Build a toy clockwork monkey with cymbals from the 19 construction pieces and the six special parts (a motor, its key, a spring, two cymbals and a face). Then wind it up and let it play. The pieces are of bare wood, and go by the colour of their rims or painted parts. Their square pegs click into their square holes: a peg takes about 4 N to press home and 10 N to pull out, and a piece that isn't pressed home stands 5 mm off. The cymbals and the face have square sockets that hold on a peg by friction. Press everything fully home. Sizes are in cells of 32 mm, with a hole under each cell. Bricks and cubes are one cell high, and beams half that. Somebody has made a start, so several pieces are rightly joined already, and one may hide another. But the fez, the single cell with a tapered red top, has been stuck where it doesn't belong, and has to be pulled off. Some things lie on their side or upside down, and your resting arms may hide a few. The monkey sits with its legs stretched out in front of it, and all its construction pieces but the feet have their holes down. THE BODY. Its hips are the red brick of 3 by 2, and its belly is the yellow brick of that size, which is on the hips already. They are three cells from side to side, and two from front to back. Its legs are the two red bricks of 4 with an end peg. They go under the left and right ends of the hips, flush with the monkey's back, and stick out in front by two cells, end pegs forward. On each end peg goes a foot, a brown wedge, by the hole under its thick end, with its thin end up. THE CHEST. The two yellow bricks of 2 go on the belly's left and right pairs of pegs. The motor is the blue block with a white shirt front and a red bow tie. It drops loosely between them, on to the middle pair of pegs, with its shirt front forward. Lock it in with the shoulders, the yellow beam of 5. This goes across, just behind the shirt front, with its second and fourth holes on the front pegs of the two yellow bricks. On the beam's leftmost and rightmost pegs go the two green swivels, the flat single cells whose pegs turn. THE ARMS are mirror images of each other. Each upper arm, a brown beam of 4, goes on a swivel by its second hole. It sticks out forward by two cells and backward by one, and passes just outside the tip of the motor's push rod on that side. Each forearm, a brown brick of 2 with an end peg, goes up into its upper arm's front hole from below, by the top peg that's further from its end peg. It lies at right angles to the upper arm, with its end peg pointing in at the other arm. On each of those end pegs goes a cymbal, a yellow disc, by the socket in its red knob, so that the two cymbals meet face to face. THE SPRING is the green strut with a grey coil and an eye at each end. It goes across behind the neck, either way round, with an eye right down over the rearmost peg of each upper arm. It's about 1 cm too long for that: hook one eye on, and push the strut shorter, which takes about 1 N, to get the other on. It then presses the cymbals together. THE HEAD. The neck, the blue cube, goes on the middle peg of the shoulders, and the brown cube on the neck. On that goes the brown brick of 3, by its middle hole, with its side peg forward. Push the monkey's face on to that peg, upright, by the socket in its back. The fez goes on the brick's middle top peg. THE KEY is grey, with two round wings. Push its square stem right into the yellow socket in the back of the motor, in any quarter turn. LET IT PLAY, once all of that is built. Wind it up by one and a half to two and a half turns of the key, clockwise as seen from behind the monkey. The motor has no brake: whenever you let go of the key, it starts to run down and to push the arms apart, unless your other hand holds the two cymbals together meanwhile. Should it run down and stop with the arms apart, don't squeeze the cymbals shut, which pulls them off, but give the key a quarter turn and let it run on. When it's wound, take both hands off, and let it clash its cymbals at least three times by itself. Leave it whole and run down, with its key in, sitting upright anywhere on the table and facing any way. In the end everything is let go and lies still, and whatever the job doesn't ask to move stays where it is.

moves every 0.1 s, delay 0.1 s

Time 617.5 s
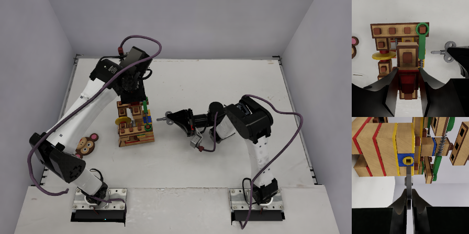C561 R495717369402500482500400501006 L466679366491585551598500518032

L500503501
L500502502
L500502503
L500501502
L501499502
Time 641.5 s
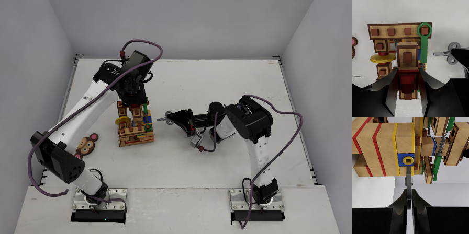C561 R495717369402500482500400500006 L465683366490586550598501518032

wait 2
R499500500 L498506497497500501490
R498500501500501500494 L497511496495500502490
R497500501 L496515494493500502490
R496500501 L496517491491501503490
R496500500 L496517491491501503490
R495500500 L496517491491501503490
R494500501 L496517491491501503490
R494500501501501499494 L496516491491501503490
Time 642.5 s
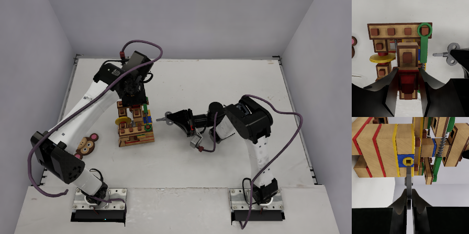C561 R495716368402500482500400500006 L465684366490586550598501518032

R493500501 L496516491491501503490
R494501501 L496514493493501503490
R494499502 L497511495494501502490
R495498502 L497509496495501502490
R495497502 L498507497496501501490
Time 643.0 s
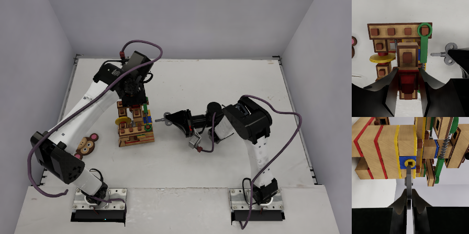C561 R493717368402501482499400501006 L465684366490586550598501518032

R495498502 L498507497496501501490
R494498502 L498507497496501501490
R495498502 L498507497496501501490
R496499501 L498507497496501501490
R497499501 L498507497496501501490
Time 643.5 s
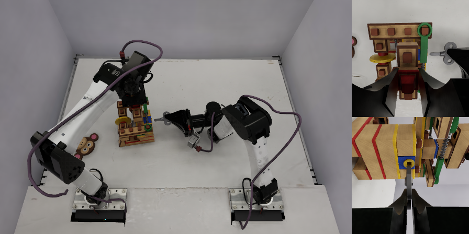C561 R493717369402500482499400500006 L465684366490586550598501518032

R497499501 L498507497496501501490
R497499501 L499507497496501501490
R498499501 L499507497497501502490
R498498501 L499507497497501502490
R499498501 L499507497497501502490
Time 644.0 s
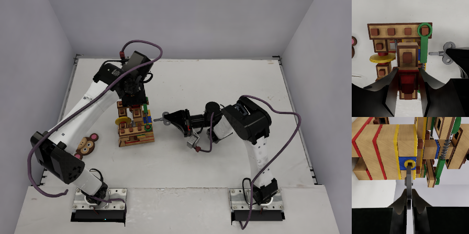C561 R492717369401501483499400500006 L465684366490586550598501518032

R500498501 L498507497496501501490
R500498500 L498507497496500501490
R500498500 L498507497496501501490
R500498500 L499507497497501502490
R500498500 L499507497497501502490
L499507497497501502490
L498507497496501501490
L498507497496500501490
R499498499 L498507497496501501490
R498498499 L499507497496501502490
R497497499 L499507497496501502490
R497498499 L499507497497501502490
R496498500 L499507497496501501490
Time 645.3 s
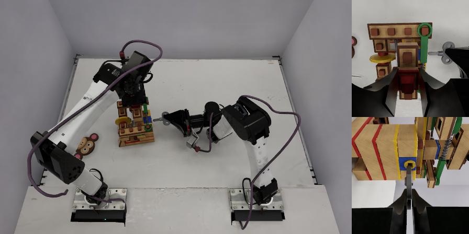C561 R491717369402501482499400500006 L465684366490586550598500518032

R496499500 L499507497496501501490
R495499500 L498507497496501501490
R495500500 L499507497497501502490
R495501500 L499507497497501502490
R495501500 L499507497497501502490
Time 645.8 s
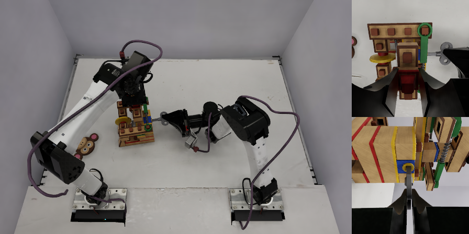C561 R489716368402501482500400499006 L465684366490586550598500518032

R495502500 L498507497496501501490
R495502500 L498507497496501501490
R496502500 L498507497496501501490
R498503501 L499507497496501502490
R499503501 L499507497497501502490
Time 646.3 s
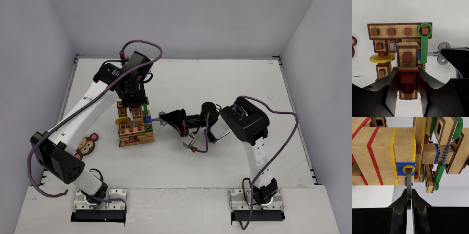C561 R488716368402501483499400499006 L465684366490586550598500518032

R499503500 L499507497497501502490
R499502500 L499507497496501501490
R499502500 L498507497496501501490
R499502500 L498507497496501501490
R500502500 L499507497496501502490
R500502500 L499507497496501502490
R500502500 L499507497497501502490
R500502500 L499507497496501502490
R500502500 L499507497496501501490
R500502500 L498507497496501501490
R498502500 L499507497496501501490
R496502499 L499507497496501502490
R494502499 L499507497497501502490
R492502499 L499507497496501502490
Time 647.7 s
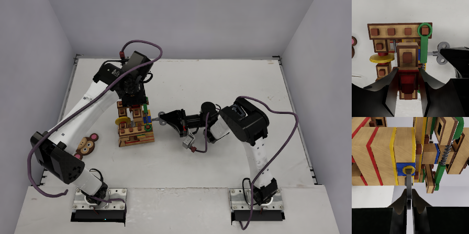C561 R487716368401501483499400499006 L465684366490586550598500518032

R493502499 L499507497496501501490
R493502499 L498507497496501501490
R494502499 L499507497496501501490
R494502499 L499507497497501502490
R495501497 L499507497497501502490
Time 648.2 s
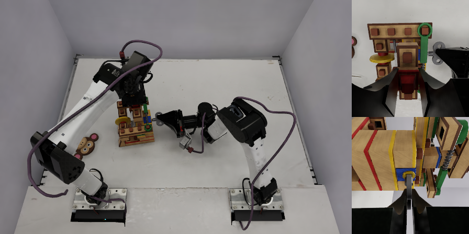C561 R484716367401501483499400499006 L465684366490586550598500518032

R496501495499499501494 L499507497497501502490
R496501494500498501494 L498507497496501502490
R496500493500497501494 L498507497496501501490
R496500493500497501494 L498507497496501501490
R497500493500497500494 L499507497497501502490
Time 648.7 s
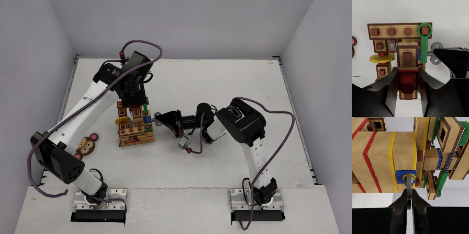C561 R483716367401501483499400499006 L465684366490586550598500518032

R497500494 L499507497497501502490
R497500494 L499507497497501502490
R498500497500498500494 L498507497496501502490
R500501499500500500494 L498507497496501501490
R501501501 L499507497496501501490
R502501503 L499507497497501502490
R503501503500501500494 L499507497497501502490
R502501503 L499507497497501502490
R502501503 L498507497496501502490
R502501503 L498507497496501501490
R502501503 L498507497496501501490
R502501503 L499507497497501502490
R502502502 L499507497497501502490
R502501502 L499507497497501502490
R502501502 L498507497496501502490
R502501502 L498507497496501501490
R501501501 L498507497496501501490
L499507497497501502490
L499507497497501502490
L499507497497501502490
L500503498498500501490
L502500499500500500490
L502500499500500500515
L501501499500500500515
L501501499500500500514
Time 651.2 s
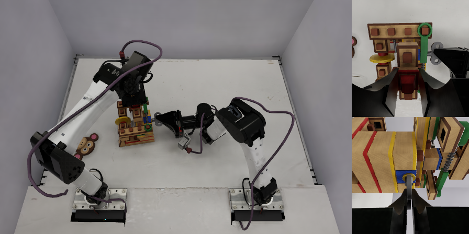C561 R483716367401501483500400499006 L465685366490587549598501518044

L502496502
L502494503
L502494503
L502494503
L502485500
L503476498
L501462495
L498452493502498499500
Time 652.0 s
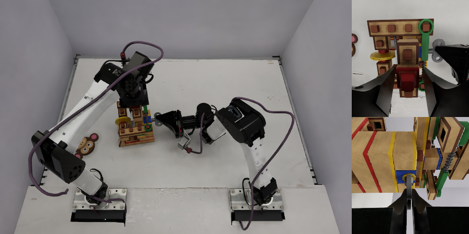C561 R483716367401501483500400499006 L466681365491587549598501517046

L481458496503494499500
L466469498502489500500
L456482500501487501500
L450489502503485500500
L450491502506485499500
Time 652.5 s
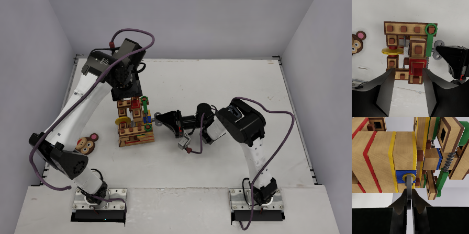C561 R483716367401501483500400499006 L458672366486587547596501528046

L451495500508486499500
L453501500509486499535
L456505503510486499535
L460508505510487500526
L463513505510487501500
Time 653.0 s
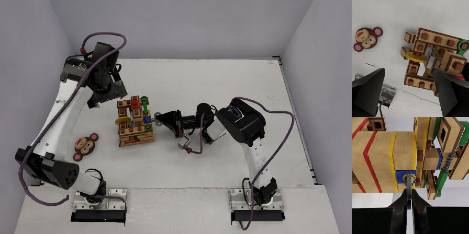C561 R483716367401501483500400499006 L440677363477586545588500547080

L465517506510488502500
L467519505510488503500
L466520505510487503500
L466520505510486504500
L467520504510486504500
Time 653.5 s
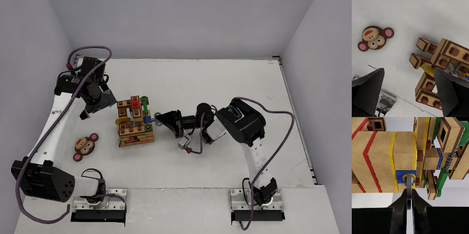C561 R483716367401501483500400499006 L429690360470586541581500559081

L467520502510486505500
L468521501510485505500
L468520500510485505500
L468521498510485506500
L468522497510485506500
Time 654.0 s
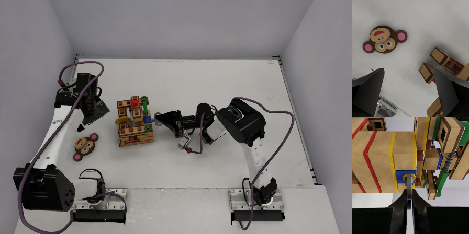C561 R483716367401501483500400499006 L420704356462585536571503570081

L469522496509485506500
L470521494509485506500
L470522493509485506500
L471522492509486507500
L473520494509487507500
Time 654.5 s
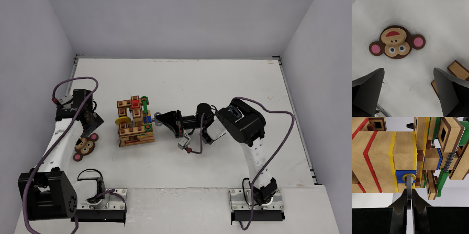C561 R483716367401501483499400499006 L412717349455584530561504579081

L475515498509489507500
L478510501509490506500
L480506503508491506500
L482502504508493506500
L484501506507494506500
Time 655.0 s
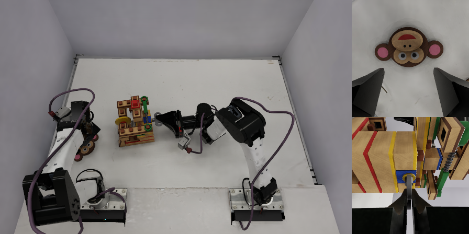C561 R483716367401501483499400499006 L407726345450582527553504585081

L484501507506495505500
L485500508506496505500
L485502508505497505500
L487504506503498505500
L487504506502498505500
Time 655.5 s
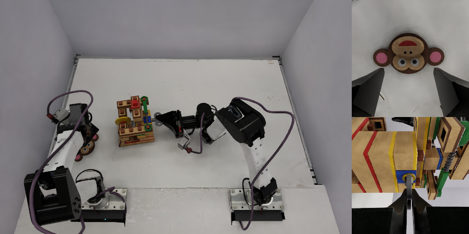C561 R483716367401501483499400499006 L405729346449581528550502586081

L488501506502499504500
L489498505503499504500
L490497504503499504500
L492497503502499504500
L492496503502499504500
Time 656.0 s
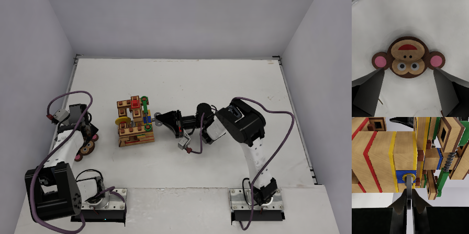C561 R483716367401501483499400499006 L404730347448581528550501587081

L492496503502499504500
L492496502502499504500
L493497501501499503500
L496498500
L498498500
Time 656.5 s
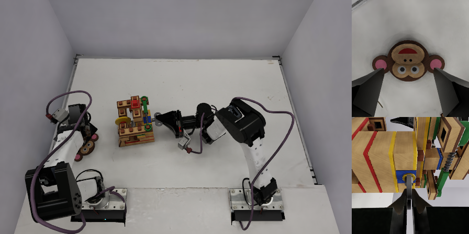C561 R483716367401501483499400499006 L403730348446579529549502587081

hold
hold
hold
hold
L496503508503502501500
L492507516506503501500
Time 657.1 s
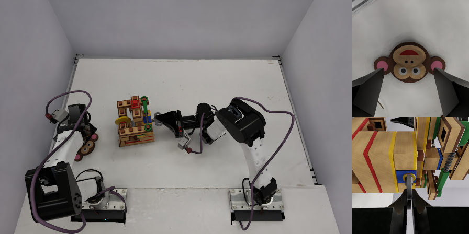C561 R483716367401501483499400499006 L402730348445579529549502587081

L490514515505502501500
L490520513
L494521509500502499500
L497519506
L499515504499502497500
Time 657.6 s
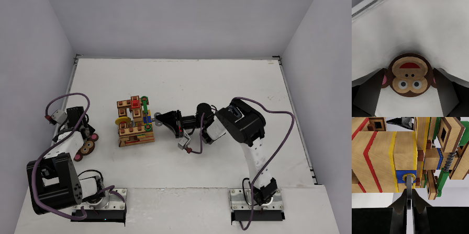C561 R483717367401501483499400499006 L398736350443576530549502587081

L501513502499501497500
L502510502499501496490
L504508502500502496490
L504506502500502496493
L505506502500502497500
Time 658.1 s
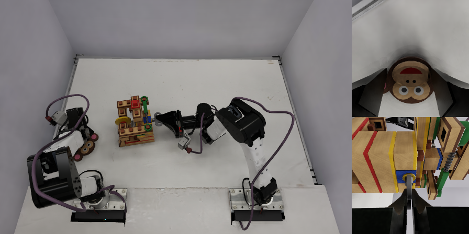C561 R483717367401501483499400499006 L397738350443577529549503587071

L505505502500502497500
L505505502500502497500
L505505501500502497500
L504504501
L502502500500501498488
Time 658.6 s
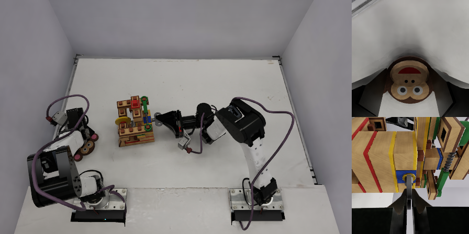C561 R483717367401501483499400499006 L398739350445578530550502587071

L501500501500500499488
L500499500500500500491
hold
hold
hold
L499499500500499500460
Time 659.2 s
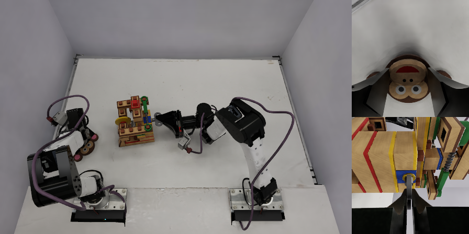C561 R483717367401501483499400499006 L398739350446579530550501586060

L499499500500499500460
L499499500500499500460
L499499500500499500460
L499499500500499500460
L499491500
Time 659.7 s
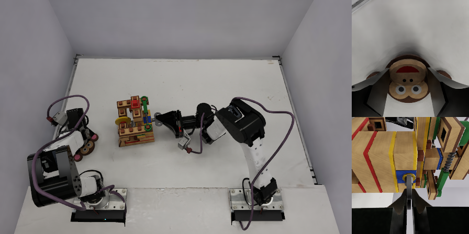C561 R483717367401501483499400499006 L398739350446579530550501586059

L499483500
L499471500
L499460502
L499467502
L500480499
L501494495
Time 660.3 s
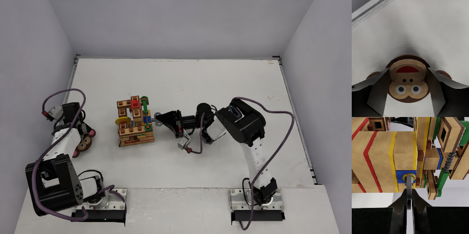C561 R483717367401501483499400499006 L398730351446578531550500586059

L501498496
L500496499
L499495501
L499495502
L499494503
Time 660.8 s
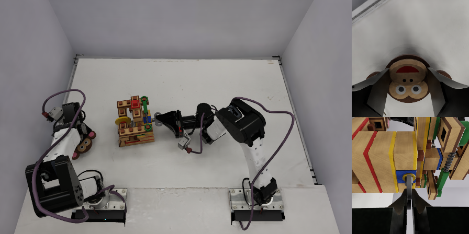C561 R483717367401501483499400499006 L398730349446580529550503586059

L499495504
L499496503
L499498502
hold
hold
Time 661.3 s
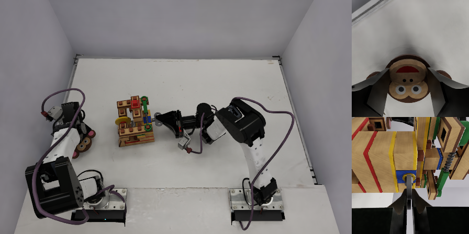C561 R483717367401501483499400499006 L398729350446579530550502587059

L504491502500500497490
L508484503500500494490
L518475505500501487490
L527472504499501480490
L536475500497501474490
L542479496495501471490
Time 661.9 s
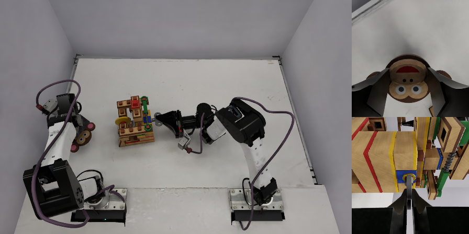C561 R483717367401501483499400499006 L401717355454582533549492587059

L545484492492500469490
L547488490490500468490
L547488490490499467490
L547487490490498467490
L547485490490497466490
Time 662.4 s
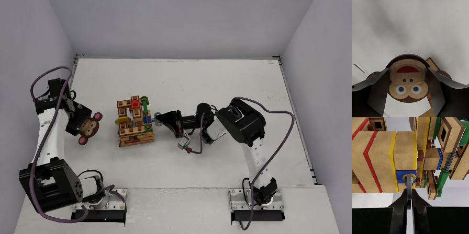C561 R483717367401501483499400499006 L414706356481593531543480588059

L547483491490496466490
L546483491490495467490
L545482491490495467490
L544482492489494467490
L542481492489494467490
